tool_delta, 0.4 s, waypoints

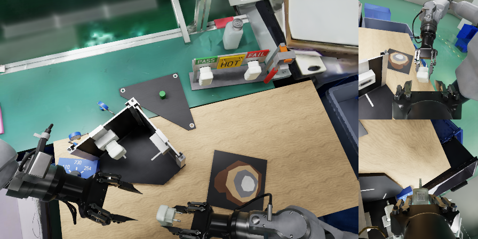R -33 629 -71, -86 51 5, -27 -37 -89, 39. L -102 557 -36, 78 57 -26, -8 -31 -95, 57. Camera 768, 0 96 29, 100 0 0

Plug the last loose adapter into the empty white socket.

R483500507486486483461 L499500500500500500501
